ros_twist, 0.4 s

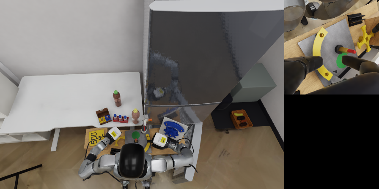R 190 -113 52, -1 59 -80, 29 77 56, 35, tips -19 98 189, -19 146 197, -18 100 111, -38 101 108, -57 105 101. L 250 173 -17, 11 -1 -99, 78 -62 10, 61, tips 10 85 196, 11 161 200, 12 102 112, 31 108 109, 50 113 101. Camera -126 -32 1278, 53 0 -85, 4 -100 2

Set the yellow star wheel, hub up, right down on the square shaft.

right_twist: {linear: {x: 0.000, y: 0.000, z: 0.000}, angular: {x: 0.01, y: 0.00, z: 0.00}}
right_gripper: {position: 0.041}
right_thumb: {thumb_x: 0.000, thumb_y: 0.000, thumb_z: 0.000}
right_index: {index_x: 0.000, index_y: 0.000, index_z: 0.000}
right_middle: {middle_x: 0.000, middle_y: 0.000, middle_z: 0.000}
right_ring: {ring_x: 0.000, ring_y: 0.000, ring_z: 0.000}
right_little: {little_x: 0.000, little_y: 0.000, little_z: 0.000}
left_twist: {linear: {x: 0.000, y: 0.001, z: -0.013}, angular: {x: 0.03, y: -0.02, z: -0.01}}
left_gripper: {position: 0.070}
left_thumb: {thumb_x: 0.000, thumb_y: 0.000, thumb_z: 0.000}
left_index: {index_x: 0.000, index_y: 0.000, index_z: 0.000}
left_middle: {middle_x: 0.000, middle_y: 0.000, middle_z: 0.000}
left_ring: {ring_x: 0.000, ring_y: 0.000, ring_z: 0.000}
left_little: {little_x: 0.000, little_y: 0.000, little_z: 0.000}
